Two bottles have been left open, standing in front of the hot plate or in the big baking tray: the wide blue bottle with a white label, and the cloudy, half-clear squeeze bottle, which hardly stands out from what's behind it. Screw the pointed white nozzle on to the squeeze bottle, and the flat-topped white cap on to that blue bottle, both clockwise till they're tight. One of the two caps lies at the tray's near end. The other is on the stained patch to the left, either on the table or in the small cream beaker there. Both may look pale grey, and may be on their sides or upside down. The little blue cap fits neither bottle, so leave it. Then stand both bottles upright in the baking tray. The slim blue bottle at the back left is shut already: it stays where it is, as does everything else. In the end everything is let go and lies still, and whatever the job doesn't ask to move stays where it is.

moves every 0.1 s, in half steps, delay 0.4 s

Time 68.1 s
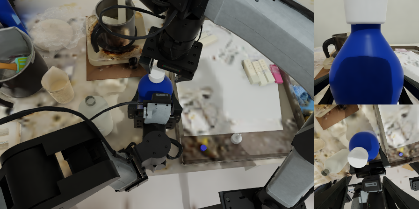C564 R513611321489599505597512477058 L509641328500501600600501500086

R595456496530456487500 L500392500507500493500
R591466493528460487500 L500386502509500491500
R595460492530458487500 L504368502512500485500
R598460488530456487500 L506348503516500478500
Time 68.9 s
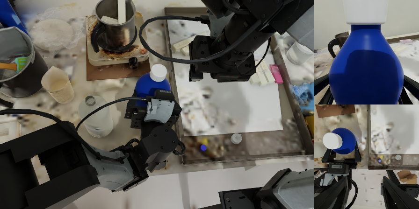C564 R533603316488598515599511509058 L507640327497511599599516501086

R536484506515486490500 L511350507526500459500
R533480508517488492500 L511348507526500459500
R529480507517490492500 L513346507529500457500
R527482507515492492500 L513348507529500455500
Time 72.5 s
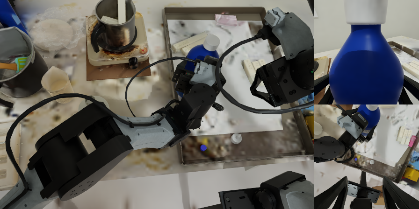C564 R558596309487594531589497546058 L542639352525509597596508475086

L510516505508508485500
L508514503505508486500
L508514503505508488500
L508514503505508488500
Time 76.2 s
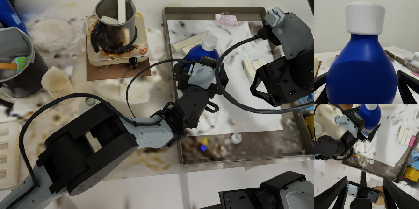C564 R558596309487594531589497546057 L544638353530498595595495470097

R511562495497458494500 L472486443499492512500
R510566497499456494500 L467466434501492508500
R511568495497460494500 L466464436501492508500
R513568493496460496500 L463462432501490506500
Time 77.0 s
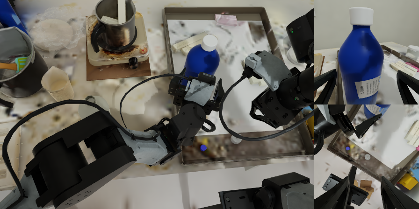C564 R566618307491598519573493568053 L541639340532502595595498468098

R511568493496458496500 L427482446497478510500
R509564495496458496500 L414490459495474508500
R506564497494460495500 L403502466491472509500
R509570495493460493500 L391514468489468511500
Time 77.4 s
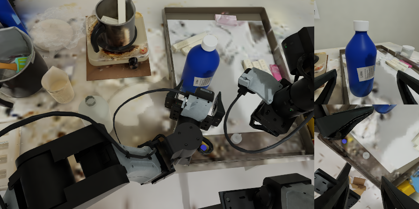C564 R569630306492599514560493580053 L538636328532502595595498468098

R507570495491460493500 L391518463489468511500
R506570497491460491500 L396522455489470513500
R508566499493462491500 L399530451488472515500
R504568500491464489500 L397532447488474517500
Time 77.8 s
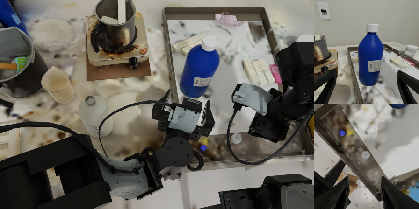C564 R571640305493599511544494589053 L528634320526504596597497474098

R502566504489464487500 L395530447490474517500
R497566506489464487500 L395530445490474517500
R498546502493474491500 L395530449492474515500
R500524496496484496500 L391532450494474517500
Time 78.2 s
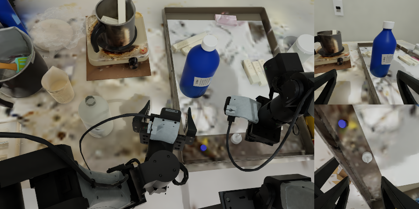C564 R572651306495600505528497596053 L516635313518508598598495483098

R503508492496492498500 L386532452494474517500
R501506486494494497500 L382532458496474520500
R502506480492494497500 L381528461498474518500
R502506480492496497500 L385528468498474520500
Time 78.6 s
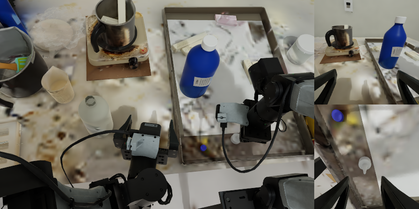C564 R571659308500600502514499599053 L505638305512512599599494489098

R502506478490496499500 L406522476500478520500
R502506480492498499500 L414516479500480520500
R502504484492498499500 L417516481500482520500
R501502488 L419516482500484522500
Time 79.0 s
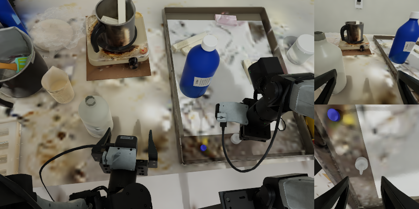C564 R572659309500600503512497599053 L491642298504515599600493497098

R501500494 L425514484502484522500
L431514485501486524500
L435512485501486524500
L439510486501486524500
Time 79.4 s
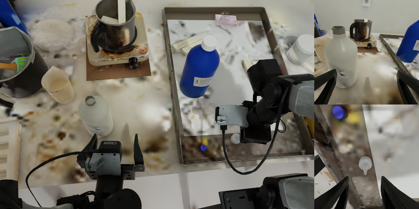C564 R572660307501600500511500599053 L485643296501516599600492501098

L441508488501486524500
L439508488503488524500
L439508488503488526500
L445506488503488524500
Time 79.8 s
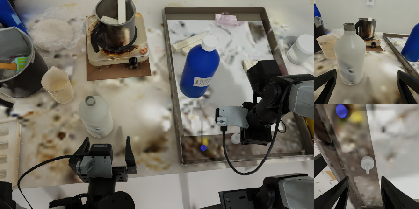C564 R572660306501600499511501599053 L480645295499517599600492503098

L455500491504488523500
L457500491504490523500
L458500494503490524500
L458502494503490524500
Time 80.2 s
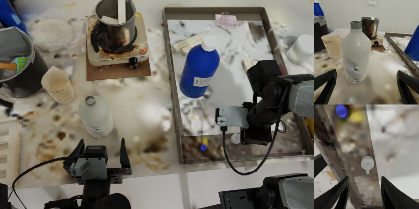C564 R572660306501600499511501599053 L477646294497518598600493504098

L458502494503490524500
L464502494504490523500
L474500495502492518500
L484500496501496512500
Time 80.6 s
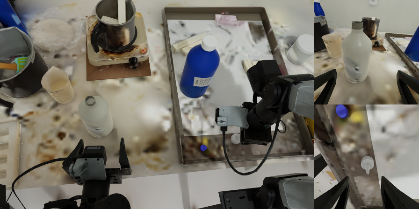C564 R572660306501600499511501599053 L477646294497517598600492505098

L492500499499498508500
L496502500
hold
hold
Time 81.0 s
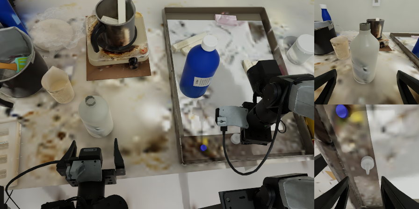C564 R572660306501600499511501599053 L473646294492515598600500508098

hold
hold
hold
hold
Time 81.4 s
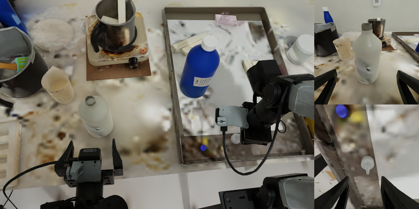C564 R572660306501600499511501599053 L472646293490515598600503509098

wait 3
R502526504 L501510528502494496500
R503552508 L500518556504488496500
R503556506 L502522561504490498500
R502558500 L508512561504492496500
R502548504 L514498556507498493500
R500546504 L512500556507498493500
R502534502 L510502537
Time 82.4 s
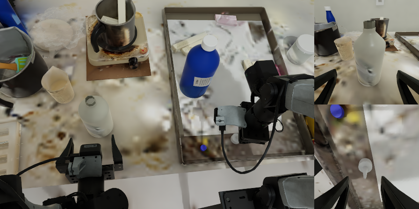C564 R572664307501600498510502599053 L470649297485515598599505514098

R500520500 L509502531502502498500
R500510498 L507502527502502498500
R501508492 L503506528
R503508488 L501512526500500502500
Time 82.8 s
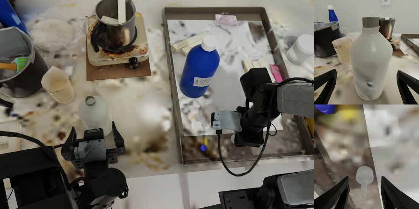C564 R572671308501600498510502599053 L470650306480513597598503520098

R503508486 L503510524
R503506486 L504510523502500500500
R501504492 L502510522
L502510520
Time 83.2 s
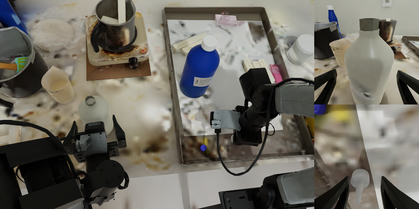C564 R572672309501600500510500599053 L470650310478512597598501522098

L503506514
L505506509
L506508505
L504508504
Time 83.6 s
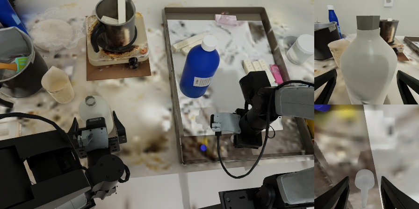C564 R572673307501600499510501599053 L470651313477511597597501523098

R500498500500500500493 L504508504498502502493
R500498500502500500493 L504506504498502502493
R500498500502500500486 L502504504500502500486
R500498500502500500486 L500506502500502502486
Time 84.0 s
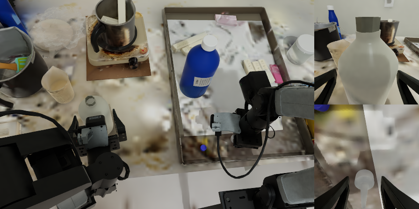C564 R572673308501600499510501599053 L470650314477510597597501523098

R500498504502500500486 L498504500500500502486
R500498504502500500486 L500498500500500500486
R500498504500500500486 L500498500500500500486
R500498502500500500486 L500498500500500500486
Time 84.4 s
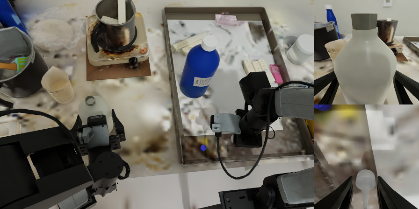C564 R572673307501600499510501599038 L470651314478511597598501522083

R500498502500500500493 L500498500500500500493
R500498502500500500493 L500498500500500500493
R500498502500500500493 L500498500500500500493
hold
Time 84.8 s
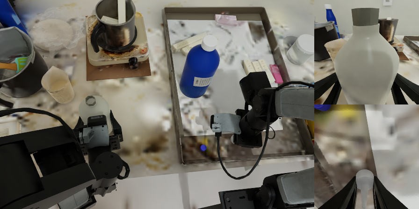C564 R572673307501600499510501599028 L470652314478511597598502522075

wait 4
R500476502 L500474500
R500452502 L500452500
R475430511500488502490 L510430503
R450422515498478502490 L519424506500502498490
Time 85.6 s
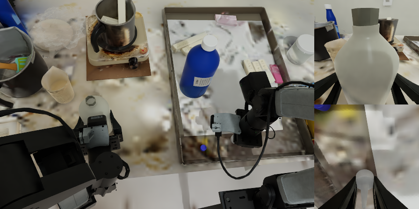C564 R572673307501600499510501599028 L470652314478511597598502522075

R432434511492470501490 L541460514498506502490
R429446503488468501490 L564490523498510504490
R436454499488472501490 L577514528497514506490
R438460500488472499490 L576520528497514506490
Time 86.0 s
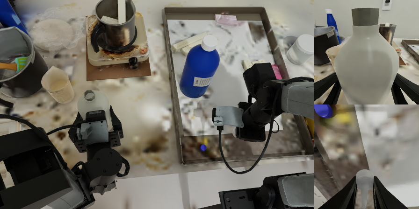C564 R570665311500600503508497600028 L471643315479510597598500522075

R436462499488472499490 L574516524497514506490
R433462503490470499490 L572508524498514502490
R456478497490480499490 L553506516500510502490
R456478497492480497490 L549510513500510502490
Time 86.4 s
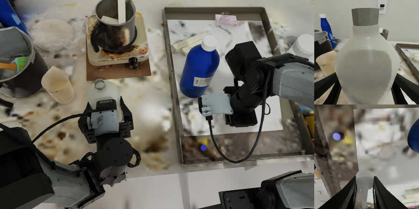C564 R558654316498600504490496599028 L479639319482510598598500518075

R450476499492478497490 L547514511500510504490
R435466505494474497490 L555512514500510502490
R431462511496472498490 L543522509500508500490
R433464509496472498490 L530534503500506500490
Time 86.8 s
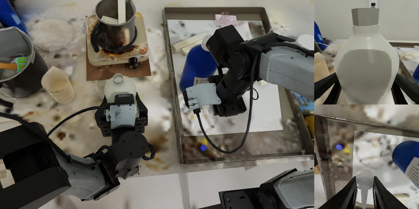C564 R548646319496600503477497597028 L487640323487511599599501513075

R441470504494474497490 L516542498
R439472504494476495490 L512536497
R437470504496474496490 L514524499505502492490
R443476504496476496490 L514514499507502491490
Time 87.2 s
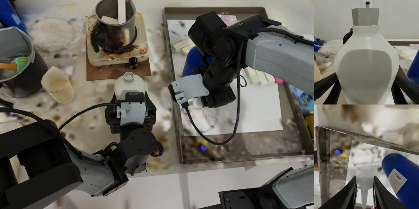C564 R538639321495600503464495593028 L493642325490511599600502509075

R443476504498476496490 L516516500507502491490
R441476506498476496490 L514518499505502490490
R449484503498480496490 L514514499505502490490
R443486502499478494490 L514506499505502490490
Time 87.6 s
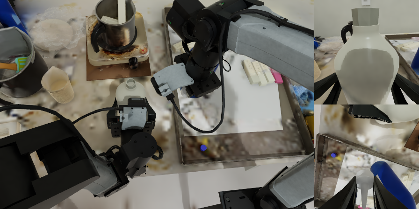C564 R527632324494600504452494588028 L493649325491513599599506509075

R439486502499474492490 L512506499505502492490
R449492503499478494490 L510504499505500494490
R452498499501478492490 L510504497503500494490
R460504494499480490490 L510504497
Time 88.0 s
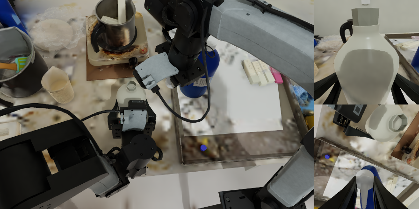C564 R517625326492600505443491582028 L493652325491513599600505508075

R452504497499480490490 L510504497
R454514495499480490490 L508504497
R467522492499484488490 L502504498
R477524492497486488490
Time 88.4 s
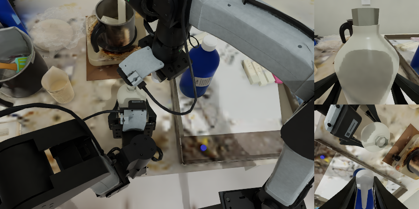C564 R507621327491599505434490574028 L494652325491512599600504508075

R479522494499488488490 L498504500
R480522498499490490490
R482522496499492490490
R482524496499492490490
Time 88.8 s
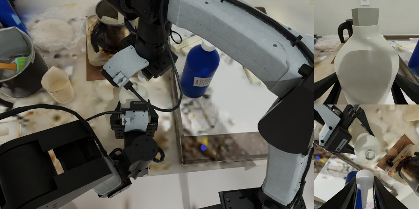C564 R501620326491600505428490569028 L495652325492511599600502508075

R482524496501492490490
R484522498501492492490
R490522499501494492490
R494520501501496492490
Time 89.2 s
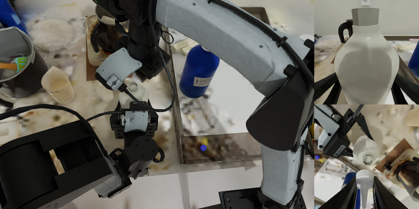C564 R497620325493600504425492565028 L495652325492511599600501508075

R496520502501498492490
R496522502501498492490
R496522502501498492490
R496522502501498494490
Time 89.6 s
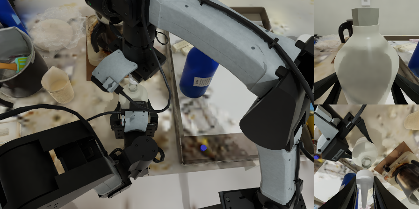C564 R496621325493600504423492563028 L495652325491511599600501508075

R496518502
R498510502
R500506504
R500504502
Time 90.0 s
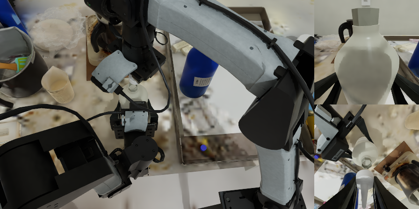C564 R496621325495600504423493563029 L495652325491511599600501508075

R498504502
hold
R502504500
R502504498
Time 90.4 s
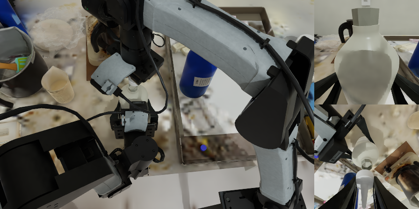C564 R495623325496600504422495563029 L495652325491511599600501508075

R502504498
hold
hold
hold
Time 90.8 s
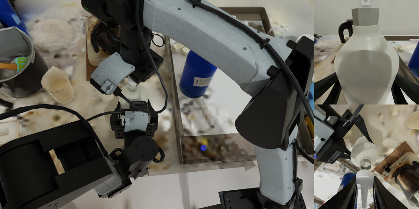C564 R495623325496600504422494563029 L495652325491511599600501508075

R498510500496500498490
R494520501494500495490
R492528501495500493490
R492526501495500493490
R494510499
R496504500
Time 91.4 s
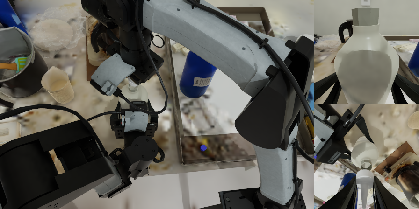C564 R495624325497600504422495562029 L495652325491511599600501508075

R498506500
R500510500
R500514500498502498490
R500512500
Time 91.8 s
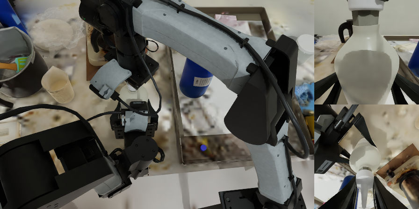C564 R494629325500600501422500562029 L495652325491511599600501508075

R500514500
R500512500
R500510500
R500504500
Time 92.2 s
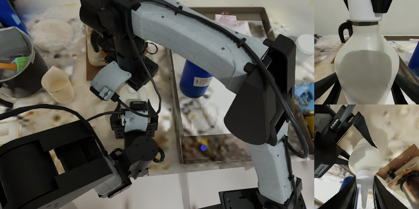C564 R494631325501600500422500562029 L495652325491511599600501508075

R500504500
R500504500
R500504500
R500504500
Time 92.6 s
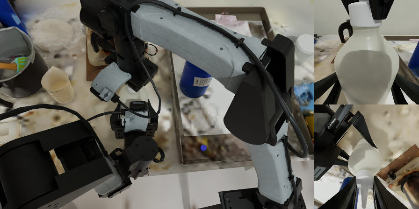C564 R494632325501600500422501562029 L495652325491511599600501508075

R500504500
R500504500
R500504500
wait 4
R500510500
R500516500
R502522500
R502522500
R502522500498518498490
R502522500496536498490
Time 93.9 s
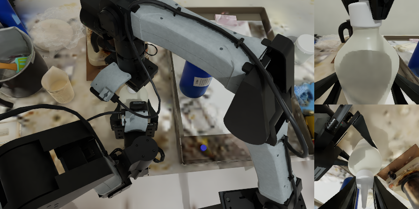C564 R494633325501600500422501563029 L495652325491511599600501508075

R500522500496552498490
R500520500496562498490
R502520500496568498490
R502520500496570498490
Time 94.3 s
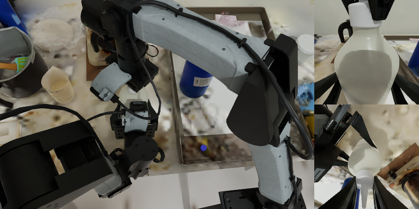C564 R494633325500600501425500566029 L495652325492511599600502508075

R500520500496572498490
R502522500496574498490
R502522500496574498490
R502522500496574498490
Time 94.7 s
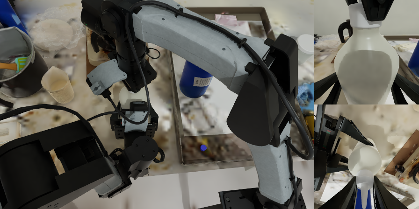C564 R494633325500600501449499586029 L495652325492511599600502508075

R502522500496574498490
R502522500496574498490
R502522500496554496490
R502520500496534496490
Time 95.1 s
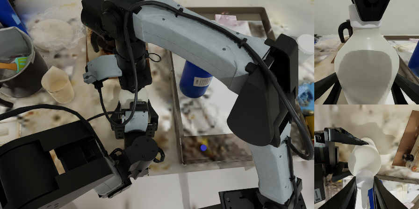C564 R494633325500600501480499598029 L495652325492511599600502508075

R502522500496520496490
R502520500496512496490
R502522500496508496490
R502522500496506496490
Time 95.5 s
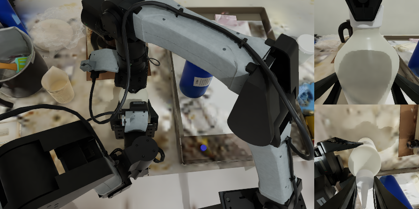C564 R494633326500600501505499600029 L495652325492511599600501508075

R502520500496504496490
R502522500496504496490
R502520500496504496490
R502522500496504496490
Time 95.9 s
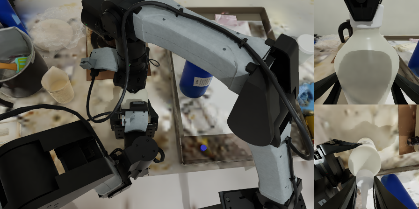C564 R494633326500600501510499600029 L495652325492511599600501508075

R502520500496504496490
R502522500496504496490
R502520500496504496490
R502522500496504496490
R502522500496504496490
R502522500496522496490
R502522500496542496490
R502522500496558496490
R502522500496566496490
R502522500496572498490
R502522500496574498490
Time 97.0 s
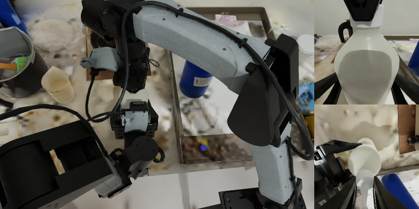C564 R494633326500600501514499599029 L495652325492511599600501508075

R502522500496584498490
R500522498494592497490
R500516498494590497490
R500510498494588499490
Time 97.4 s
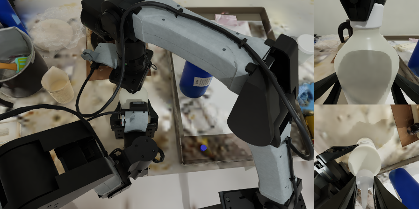C564 R494633326500600501535499594029 L495652325492511599600501508075

R498506500494582499490
R498506500494598499490
R496506500496614500490
R498506498496626502490
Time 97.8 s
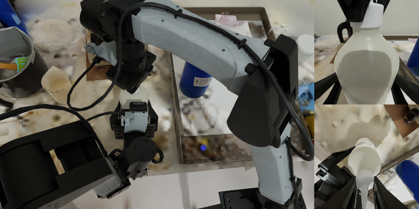C564 R495633325501600502555498583029 L495652325493511599600501507075

R498506498496628502490
R498506498496630502490
R498506498496638502490
R496504496496618502490
